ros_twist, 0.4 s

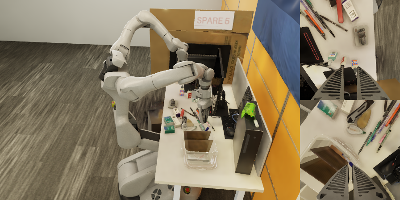R 248 -142 165, 5 -14 -99, 88 47 -3, 12. L 252 319 195, 18 29 -94, -86 52 -1, 37. Base. Camera -363 -1379 1245, 17 81 -56, 98 -20 0

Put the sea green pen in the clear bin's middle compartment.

right_twist: {linear: {x: 0.049, y: 0.100, z: -0.009}, angular: {x: 0.09, y: 0.04, z: -0.34}}
right_gripper: {position: 0.011}
left_twist: {linear: {x: 0.000, y: 0.000, z: 0.000}, angular: {x: 0.00, y: 0.00, z: 0.00}}
left_gripper: {position: 0.038}
cmd_vel: {linear: {x: 0.000, y: 0.000}, angular: {z: 0.000}}
